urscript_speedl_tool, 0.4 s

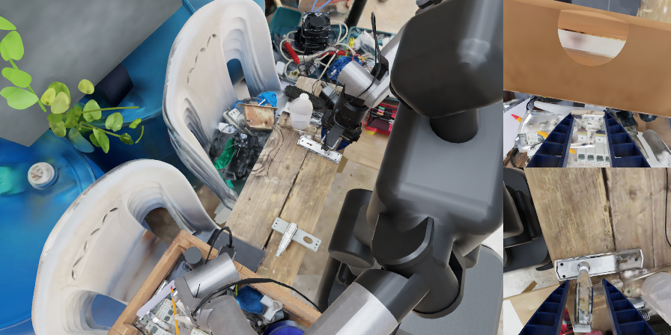R 250 1242 598, -14 98 -12, -82 -5 57, 43. L -99 1175 125, -2 100 0, 94 2 -33, 36. Camera 1295, 0 92 38, 100 0 0

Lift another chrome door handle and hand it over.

speedl(in_tool([-0.002, -0.003, -0.030, 0.00, 0.00, 0.00]), a=5) # right
rq_move(146) # right
speedl(in_tool([0.000, 0.000, -0.012, 0.01, 0.01, 0.00]), a=5) # left
rq_move(255) # left
